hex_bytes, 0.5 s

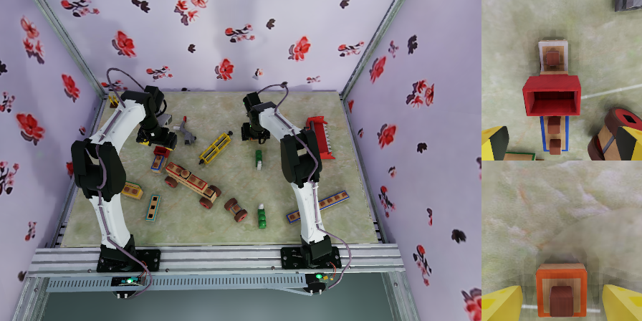R 78 895 609, -4 97 25, 99 1 11, 57. L -285 810 509, 1 100 0, 98 -1 -21, 78. Camera 912, 2 88 48, 100 -2 0

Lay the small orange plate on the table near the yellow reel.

80080080080080080062E7FB7FF80280080080029D
